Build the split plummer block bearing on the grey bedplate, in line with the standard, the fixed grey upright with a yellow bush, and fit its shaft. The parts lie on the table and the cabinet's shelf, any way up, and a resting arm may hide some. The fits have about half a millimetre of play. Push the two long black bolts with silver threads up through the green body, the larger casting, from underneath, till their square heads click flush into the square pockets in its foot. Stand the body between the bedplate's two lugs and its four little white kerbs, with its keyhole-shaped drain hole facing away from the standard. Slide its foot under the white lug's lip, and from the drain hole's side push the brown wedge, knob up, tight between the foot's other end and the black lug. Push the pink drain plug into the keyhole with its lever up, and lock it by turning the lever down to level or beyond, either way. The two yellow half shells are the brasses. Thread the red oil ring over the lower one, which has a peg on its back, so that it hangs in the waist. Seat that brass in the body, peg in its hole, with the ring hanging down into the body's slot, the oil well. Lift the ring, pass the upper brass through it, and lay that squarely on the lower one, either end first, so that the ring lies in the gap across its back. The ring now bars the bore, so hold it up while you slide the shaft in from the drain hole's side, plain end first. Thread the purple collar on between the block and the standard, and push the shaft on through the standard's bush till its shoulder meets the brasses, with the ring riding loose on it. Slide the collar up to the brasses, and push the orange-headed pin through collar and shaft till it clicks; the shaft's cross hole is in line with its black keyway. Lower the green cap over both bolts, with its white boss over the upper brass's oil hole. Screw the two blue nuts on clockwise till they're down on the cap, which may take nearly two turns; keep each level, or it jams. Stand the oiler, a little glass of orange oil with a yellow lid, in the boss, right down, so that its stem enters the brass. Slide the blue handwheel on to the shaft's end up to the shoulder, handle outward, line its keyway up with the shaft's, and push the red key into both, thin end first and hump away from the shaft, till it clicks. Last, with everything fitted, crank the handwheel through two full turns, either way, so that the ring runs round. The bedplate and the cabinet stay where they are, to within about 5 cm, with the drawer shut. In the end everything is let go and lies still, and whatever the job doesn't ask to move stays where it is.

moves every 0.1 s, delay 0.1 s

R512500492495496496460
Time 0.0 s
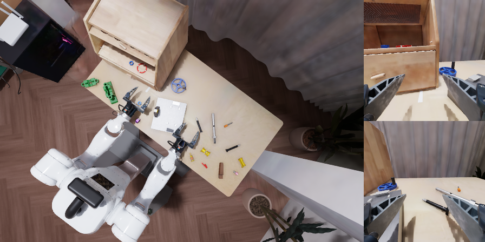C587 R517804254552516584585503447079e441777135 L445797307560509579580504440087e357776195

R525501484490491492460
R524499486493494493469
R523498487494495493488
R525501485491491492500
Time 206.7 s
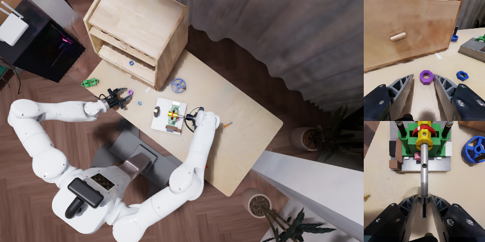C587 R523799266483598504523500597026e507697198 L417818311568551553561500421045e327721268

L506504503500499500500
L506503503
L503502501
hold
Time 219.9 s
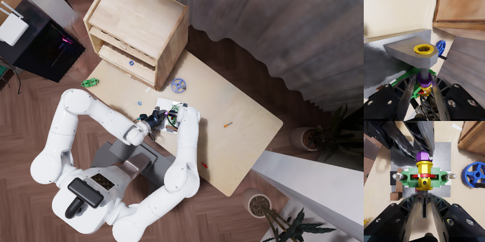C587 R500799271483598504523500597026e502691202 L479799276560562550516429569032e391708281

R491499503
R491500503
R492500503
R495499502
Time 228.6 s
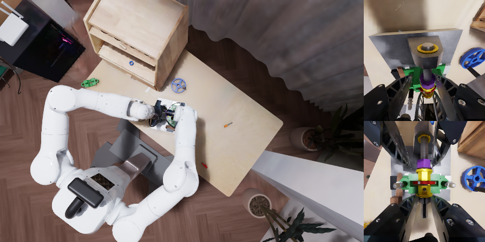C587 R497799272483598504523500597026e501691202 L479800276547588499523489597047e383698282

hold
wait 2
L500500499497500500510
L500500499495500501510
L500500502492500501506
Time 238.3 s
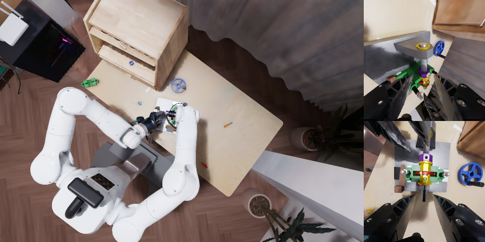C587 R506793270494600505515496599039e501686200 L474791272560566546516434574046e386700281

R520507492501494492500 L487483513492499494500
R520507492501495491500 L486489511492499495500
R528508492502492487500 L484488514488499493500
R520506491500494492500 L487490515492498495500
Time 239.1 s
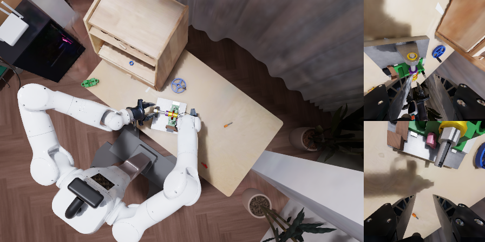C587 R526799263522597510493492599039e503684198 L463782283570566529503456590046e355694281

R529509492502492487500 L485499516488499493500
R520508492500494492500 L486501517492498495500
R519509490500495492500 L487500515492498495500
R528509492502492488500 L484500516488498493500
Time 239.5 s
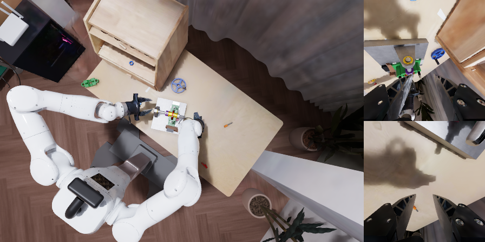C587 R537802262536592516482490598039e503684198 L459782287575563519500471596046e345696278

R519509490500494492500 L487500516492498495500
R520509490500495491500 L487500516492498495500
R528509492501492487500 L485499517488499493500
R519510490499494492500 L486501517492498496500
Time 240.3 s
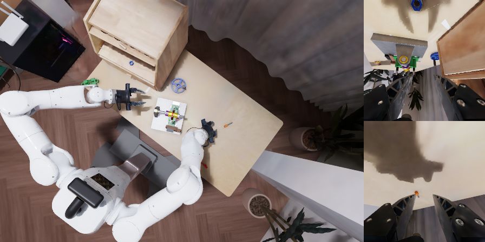C587 R556808256557577528461495592039e505690198 L449782298584553505495499600046e333701274

R510504495500498496500 L496501504
R511503497500497495500
R510505495500497496500
R509503498501497496500
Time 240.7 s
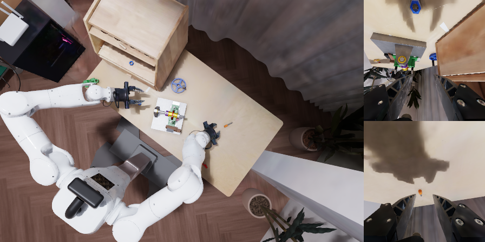C587 R560809254561573531457498590039e506693198 L448782300584553506493500600046e333701273

R508503497500498497500
R507503497500499497500
R507502498500499497500
R507503498500498497500
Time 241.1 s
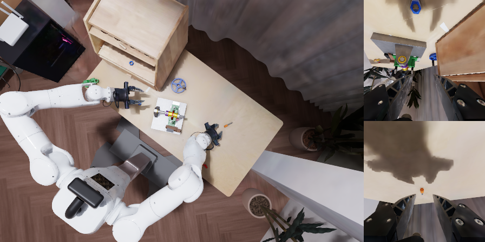C587 R564810253563571532455499589039e506695198 L448782299584553506493500600046e332701273

R506501499
R502501499
hold
hold
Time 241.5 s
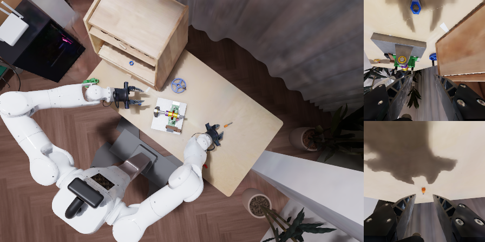C587 R564811253564570533454500589039e506697199 L448782299584553506493500600046e332701273

hold
R506507503500500500487
R512513505500500500487
R511513506500500500492
R509510506
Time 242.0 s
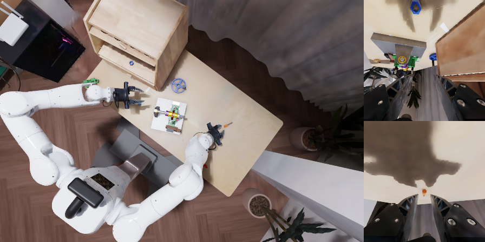C587 R568814254564570533454500589027e506701199 L448782299584553506493500600046e332701273

R507508505
R505507504
R503506504
R503506505
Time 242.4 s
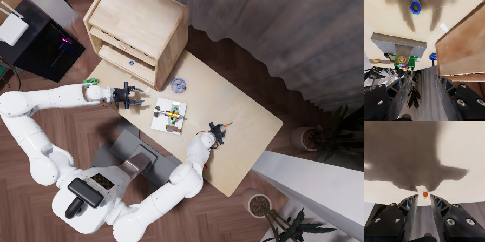C587 R571818256564570533454500589026e506706199 L448782299584553506493500600046e332701273

R503505505
R503505504
R501504503
R499502502
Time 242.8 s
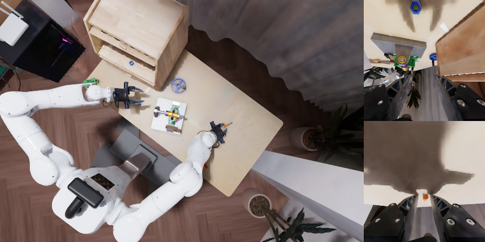C587 R573819256564570533454500589026e506708200 L448782299584553506493500600046e332701273

R498501502
R499501502
R498500502
hold
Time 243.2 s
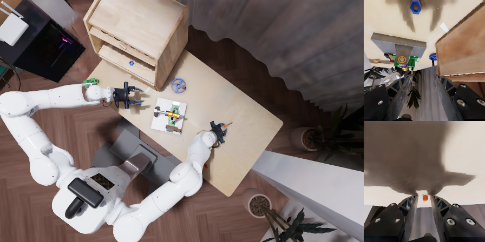C587 R573820257564570533454500589026e506708200 L448782299584553506493500600046e332701273

hold
hold
hold
R500500501500500500474
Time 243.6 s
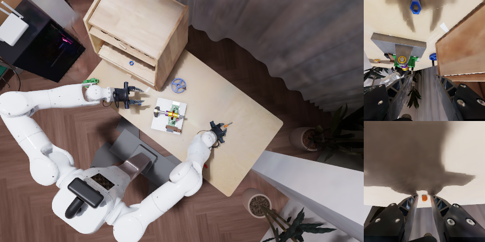C587 R572819257564570533454500589019e506708200 L448782299584553506493500600046e332701273

R500500500500500500474
R501500500500500500488
R501500500500500500490
R501500500500500500490
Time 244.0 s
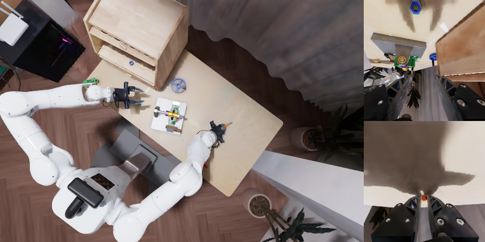C587 R572819257563570533454500589011e506705199 L448782299584553506493500600046e332701273

R500501499500500500490
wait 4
R500489500
R500477500
R492466502501503504490
R482464503501506509490
R473461508502508513490
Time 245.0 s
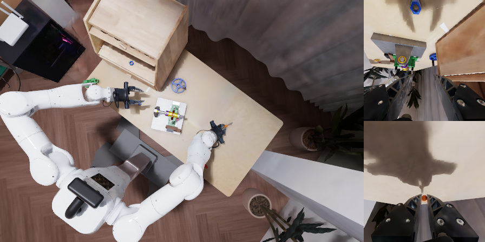C587 R568809257560574530458497591011e506696197 L448782299584553506493500600046e332701273

R469460509503509515490
R468461510503509515490
R468463509503509515490
R468465510503509515490
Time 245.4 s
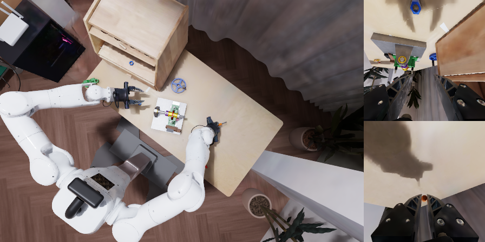C587 R553793260544587524476485596011e506681191 L448782299584553506493500600046e332701273

R469467509503509514490
R468471510503509514490e503486483
R468474509503509515490e504490484
R468477510504509515490
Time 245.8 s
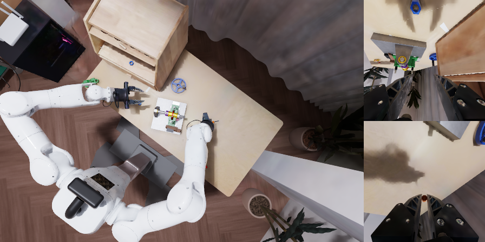C587 R542783262529593522492479597011e506675186 L448782299584553506493500600046e332701273

R469479509503508514490
R481487505501504509490
R482488506502505509490
R474487506502509513490
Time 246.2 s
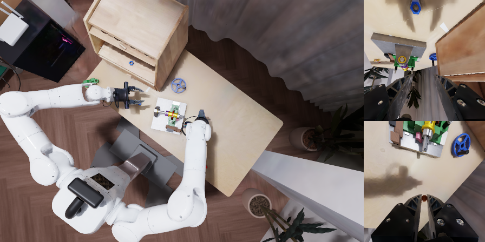C587 R529777265513597522508476597011e507674183 L448782299584553506493500600046e332701273

R469485509503509514490
R469486509503509515490
R469489507502509515490
R470491508502509515490
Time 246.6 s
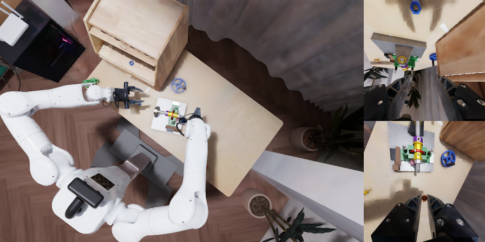C587 R516772268494597525527477594011e508674181 L448782299584553506493500600046e332701273

R469495507502509515490
R469497507502510515490
R467500507502509515490
R467502507502509515490e510515495
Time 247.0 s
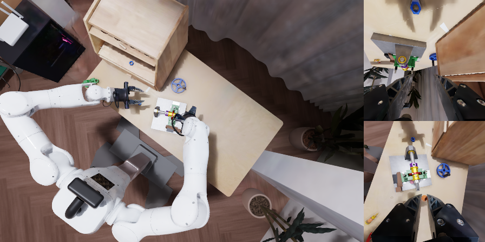C587 R503771271478593530545482588011e511678179 L448782299584553506493500600046e332701273

R468506506502509515490e511518495
R467508507503509516490
R469510506502508514490
R474510504501506512490
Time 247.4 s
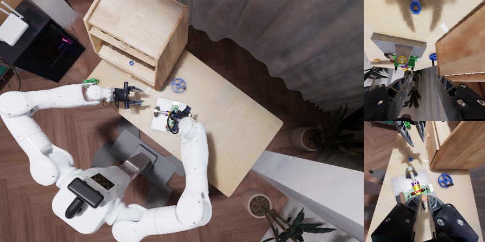C587 R492774274464586537558489581011e514683178 L448782299584553506493500600046e332701273

R479509503501505510490
R489505501501503505490
R490503501500502504490
R490503503501503505490
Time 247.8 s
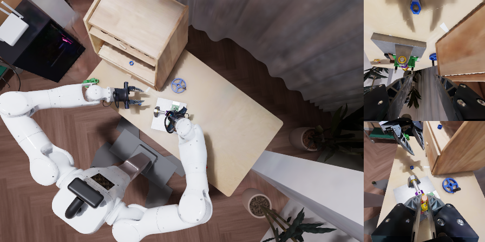C587 R485777275458581540563495577011e515688178 L448782299584553506493500600046e332701273

R490504502501503505490
R491503501500502504490
R492502501500502504490
R493503501501502503490
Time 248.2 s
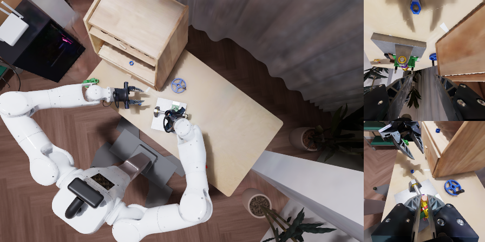C587 R482778276455578542567498575011e516690178 L448782299584553506493500600046e332701273

R493503501501502503490
R492502501500502504490
R495501501
hold
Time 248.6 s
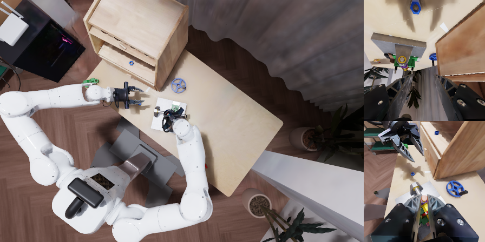C587 R480779276453577543568500573011e516691178 L448782299584553506493500600046e332701273

hold
hold
R500502500
R500506500501500501490
R501508500
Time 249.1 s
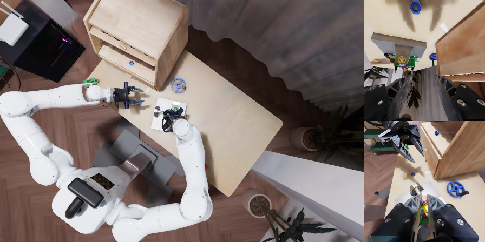C587 R479780276452576544568500573011e516692178 L448782299584553506493500600046e332701273

R502508500
R502506500
R501506499
R500506499
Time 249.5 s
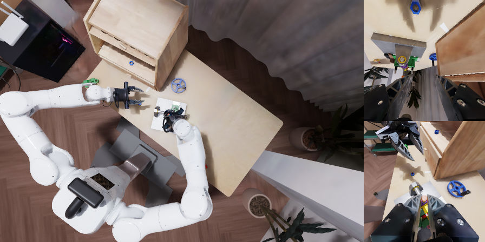C587 R480782276452575545568500573011e517693179 L448782299584553506493500600046e332701273

R500506500
R500507499
R500505499
R500505498
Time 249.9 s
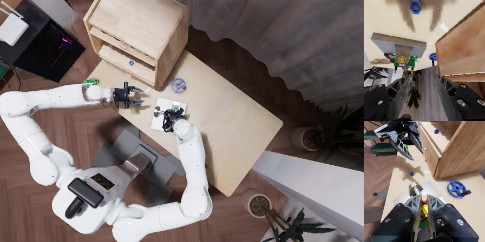C587 R480783277452575545568500573011e517693179 L448782299584553506493500600046e332701273

R500505498
R501505498
R501505498
R500505498
R500505498
R501505498
R501505498
R500505498
R500505498
R501505498
R501505498
R501503498
R501501497
R501499498
R501498498
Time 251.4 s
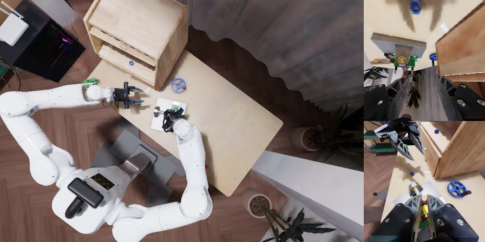C587 R480783276452576545568500573011e516693179 L448782299584553506493500600046e332701273

R500498499
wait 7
R500500499
R500501499
R500501499
R500501499
hold
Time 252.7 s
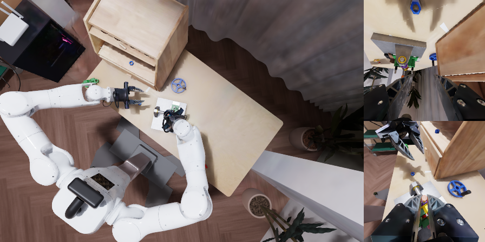C587 R479782276452576544568500573011e517693179 L448782299584553506493500600046e332701273

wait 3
R501502499
R501504499
R500506499
R500505500
R500503500
hold
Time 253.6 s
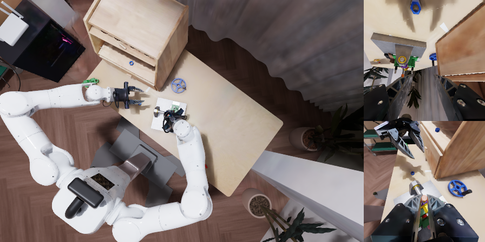C587 R480784276452576545568500573011e517694179 L448782299584553506493500600046e332701273

hold
hold
hold
R500505500
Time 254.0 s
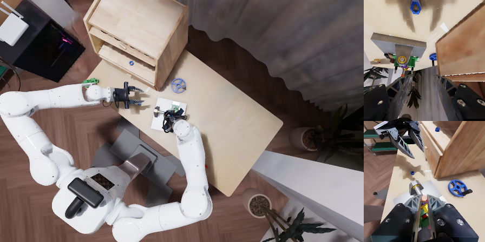C587 R480784276452576544568500573011e517694179 L448782299584553506493500600046e332701273

R500508500
R500509500
R500509499
R500508499
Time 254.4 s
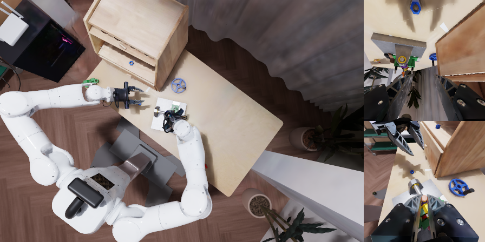C587 R480787276452576545568500573011e517695180 L448782299584553506493500600046e332701273

R500507500
R499504500
R499504500
R500505500
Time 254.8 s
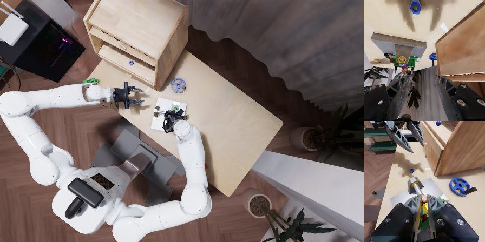C587 R480790276452576544568500573011e516697181 L448782299584553506493500600046e332701273

R499505500
R499505500
R499503500
R499502499
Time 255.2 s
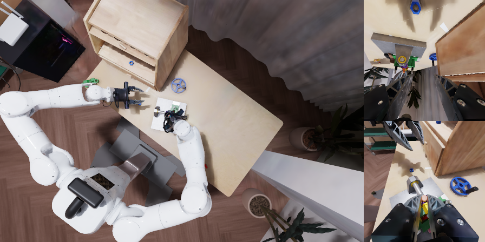C587 R480791276452576545568500573011e516697181 L448782299584553506493500600046e332701273

R499502499
R500502499
R500502499
R499502499
R499502499
R500502499
R500502499
R499502499
R499502499
R500502499
R500502499
R499502499499500500514
R499502499499500500510
R499501500500500500506
R500497502
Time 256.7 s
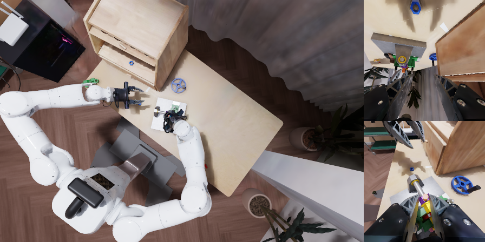C587 R480792275452576544568501573021e516697181 L448782299584553506493500600046e332701273

R500497501
R500498501
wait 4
R504494497 L486504505499499503511
R507489494 L472508509499498507511
R509487492 L466509512500497509506
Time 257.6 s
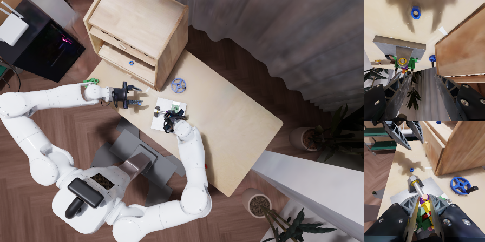C587 R481789275452576545568500573021e517696179 L442784301581558506492500600056e330701271

R505492494 L480505507500498506500
R507492491500501500500 L480505506499498505500
R510489485501502501500 L472507507499498508500
R513486483501503501500 L466509511500497509500
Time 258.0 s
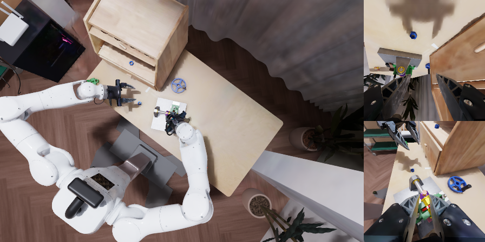C587 R485783270453575547570500571021e518694172 L429787305573568509488499599057e323703266

R507491488 L480505507500498505500
R509492484501504501500 L479506507500498505500
R515491476502506501500 L471508509500498508500
R519489472503507502500 L466509511499496509500
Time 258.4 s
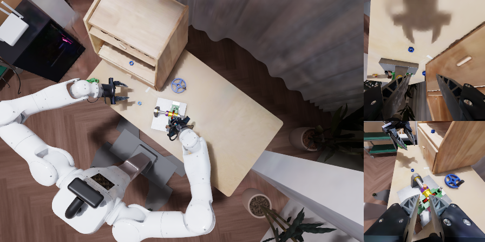C587 R491779262455573552575499567021e520693161 L418790308565575511485498599057e318705262

R510493482502504502500 L480504508499497505500
R511499482502505501500 L480505508500498505500
R516502475503507501500 L470508509500498508500
R519504470503508502500 L466508512500497508500
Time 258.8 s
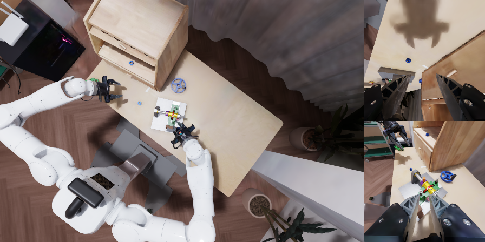C587 R496778255458570558579498561021e521694148 L409793311558581512483498599057e315708259

R510502481502505502500 L480504509500498505500
R511502482502505502500 L480504509500497505500
R516504476503506502500 L471506510500497508500
R519507471503508503500 L466508512500497509500
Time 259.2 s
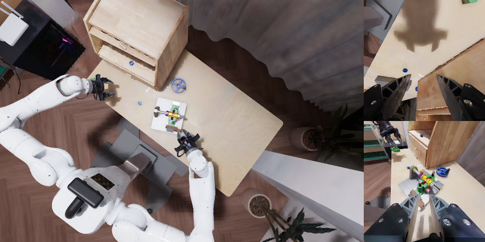C587 R503779245462567564584497554021e519699135 L398796314549586513480496598057e313710256

R511504481502505502500 L480504509500498505500
R511503482502504502500 L479504509500498505500
R515504476503506502500 L470507510499497508500
R519507471503508502500 L466509511499496509500
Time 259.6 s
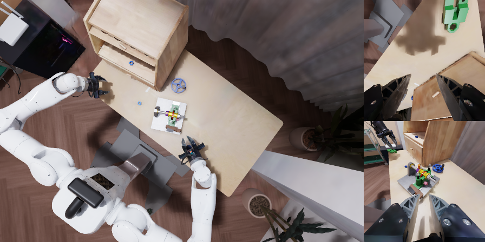C587 R510781235466562571589497545021e514707121 L385799319538591514477494597057e311711254

R510504482502505502500 L479505507500498505500
R503501494 L478505507500498505500
L470507510500498508500
L467508511500497509500
